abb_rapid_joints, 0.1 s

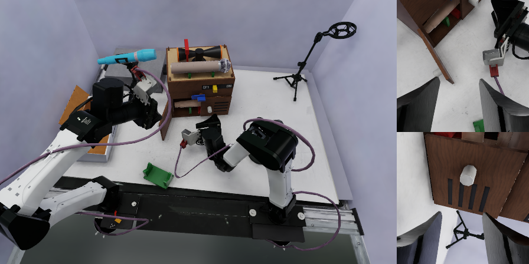R joints 51 115 37 60 37 -82, 362 -60 78, 94 22 -25, 23 10 97, 46. L joints -25 50 54 -30 14 7, 250 149 261, 68 -57 -45, -64 -76 0, 44. Camera -188 -13 849, 53 2 -85, 7 -100 2
T_ROB_R: MoveAbsJ [51.2,114.7,36.9,59.7,37.1,-81.8], vmax, fine, tool0;
T_ROB_R: g_MoveTo 45.7;
T_ROB_L: MoveAbsJ [-24.8,50.5,54.1,-30.4,13.5,6.8], vmax, fine, tool0;
T_ROB_L: g_MoveTo 43.6;

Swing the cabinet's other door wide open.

T_ROB_R: MoveAbsJ [51.7,115.0,37.7,60.5,37.1,-81.6], vmax, fine, tool0;
T_ROB_R: g_MoveTo 44.8;
T_ROB_L: MoveAbsJ [-24.7,50.5,54.2,-30.1,13.8,6.7], vmax, fine, tool0;
T_ROB_L: g_MoveTo 44.3;
